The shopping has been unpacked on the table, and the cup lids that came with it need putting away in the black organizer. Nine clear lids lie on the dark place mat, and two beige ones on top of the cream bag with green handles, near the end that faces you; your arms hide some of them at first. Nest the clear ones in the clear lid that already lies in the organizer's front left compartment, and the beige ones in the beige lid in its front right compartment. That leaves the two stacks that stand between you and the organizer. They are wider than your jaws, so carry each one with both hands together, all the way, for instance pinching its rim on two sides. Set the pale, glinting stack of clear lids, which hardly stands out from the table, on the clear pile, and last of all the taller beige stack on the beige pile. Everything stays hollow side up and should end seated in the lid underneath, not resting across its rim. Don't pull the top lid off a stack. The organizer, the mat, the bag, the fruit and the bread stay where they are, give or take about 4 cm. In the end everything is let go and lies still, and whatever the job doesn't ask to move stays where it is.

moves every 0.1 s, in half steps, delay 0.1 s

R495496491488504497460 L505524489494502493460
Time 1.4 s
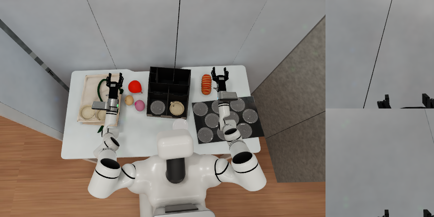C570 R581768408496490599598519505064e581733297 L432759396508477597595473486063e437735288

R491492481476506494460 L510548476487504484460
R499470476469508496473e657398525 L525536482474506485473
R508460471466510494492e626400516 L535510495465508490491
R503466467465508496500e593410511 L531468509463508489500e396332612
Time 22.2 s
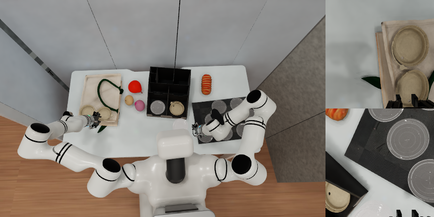C570 R547802322487597519556523421022e592684321 L407791338506594534515466593023e397666284

R566508478497484497500
R563508479497486497500
R540506487498492499500
R533504488498494499500
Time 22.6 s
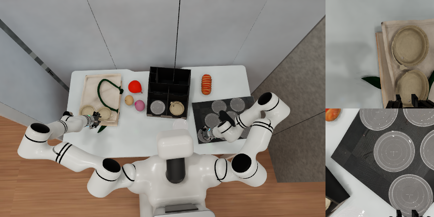C570 R558804317487598515566520427022e600682317 L407791338506594534515466593023e397666284

R536504487499492497500
R538504488497492497500
R529504488498494499500
R519502497
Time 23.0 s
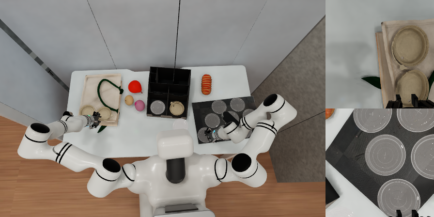C570 R564805315487598513570519431022e604680315 L407791338506594534515466593023e397666284

R518502494499498497500
R516502494499496497500
R517502496498496499500
R518502494498496499500
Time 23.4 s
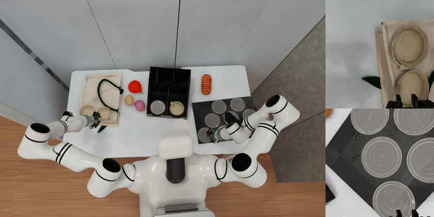C570 R567805314487598512572518433022e606680314 L407791338506594534515466593023e397666284

R519502495
R518502494501496498500
R513502495
R508500497
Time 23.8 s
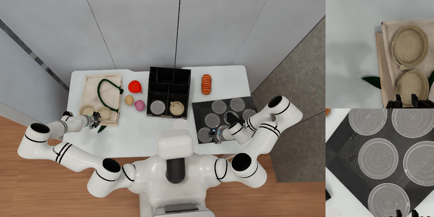C570 R570806313487598512574518435022e608679313 L407791338506594534515466593023e397666284

R503500497
R503500497
R503500497
hold
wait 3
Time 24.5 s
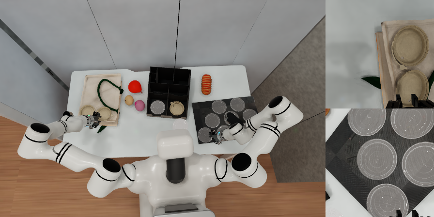C570 R570806313487598512574517435022e608680312 L407791338506594534515466593023e397666284

R500518500
R501536498
R495542496
R493538495
R494530498
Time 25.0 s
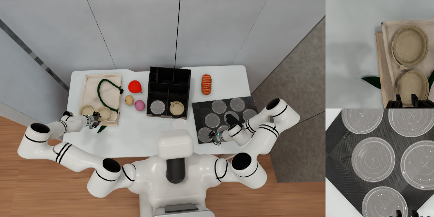C570 R571812313488599512574517435022e608685312 L407791338506594534515466593023e397666284

R496524500
R494516499499500502492
R494510499499500502492
R496506500499500502488
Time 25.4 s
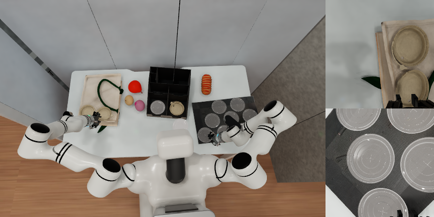C570 R571816312488599512574517435018e608689312 L407791338506594534515466593023e397666284

R497504503500500500492
R497502501500500500489
R497502501500500500494
R498478504
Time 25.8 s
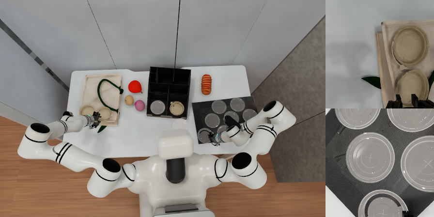C570 R571817312487599511574517435003e608689312 L407791338506594534515466593023e397666284

R497454501
R494438508502502501500
R492434514
R476440520504506500498
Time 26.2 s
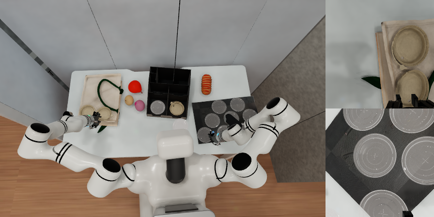C570 R569808312487599511574517435002e607682313 L407791338506594534515466593023e397666284

R461446525504508500498
R448452526504506502498
R447456528504506500498
R444462524502508501498
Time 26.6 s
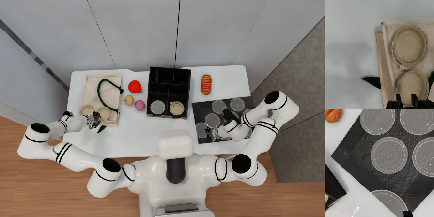C570 R561797316487598514570519431002e601673316 L407791338506594534515466593023e397666284

R440466523504508502499
R437472525506512502499
R436476523504512502499e434486522
R435484525504514502499e429490520
